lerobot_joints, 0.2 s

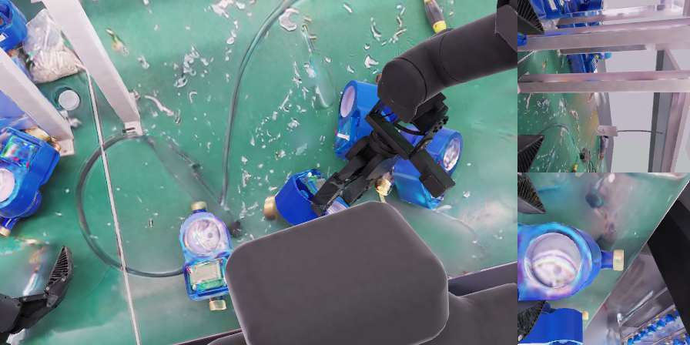R joints -96 -30 154 -90 47 -31 -30, 239 -109 71, -41 61 -68, -17 68 71, 94. L joints 65 80 -6 -98 46 -67 1, 295 337 237, 84 -53 -7, -54 -84 -1, 108. Camera 68 56 1176, 23 -6 -97, -24 -97 0
{"right_j1.pos": -96.1, "right_j2.pos": -30.0, "right_j3.pos": 154.2, "right_j4.pos": -89.8, "right_j5.pos": 47.5, "right_j6.pos": -31.1, "right_j7.pos": -30.1, "right_grip.pos": 87, "left_j1.pos": 65.1, "left_j2.pos": 79.9, "left_j3.pos": -6.3, "left_j4.pos": -98.5, "left_j5.pos": 46.4, "left_j6.pos": -66.9, "left_j7.pos": 1.2, "left_grip.pos": 100}

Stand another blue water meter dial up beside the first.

{"right_j1.pos": -94.0, "right_j2.pos": -29.0, "right_j3.pos": 153.6, "right_j4.pos": -89.7, "right_j5.pos": 46.7, "right_j6.pos": -29.7, "right_j7.pos": -28.9, "right_grip.pos": 86, "left_j1.pos": 65.1, "left_j2.pos": 79.9, "left_j3.pos": -6.3, "left_j4.pos": -98.5, "left_j5.pos": 46.4, "left_j6.pos": -66.9, "left_j7.pos": 1.2, "left_grip.pos": 100}
